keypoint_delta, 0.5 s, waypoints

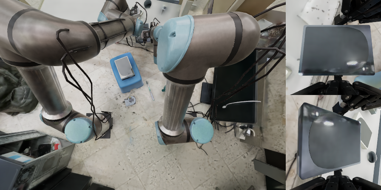R 60 741 579, -11 77 63, -6 -64 77, 0. L -67 742 575, 23 97 2, 9 0 -100, 1. Camera 838, 0 99 16, 100 0 0

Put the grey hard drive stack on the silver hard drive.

R444469383475502491468496497 L440468356503499516498498506
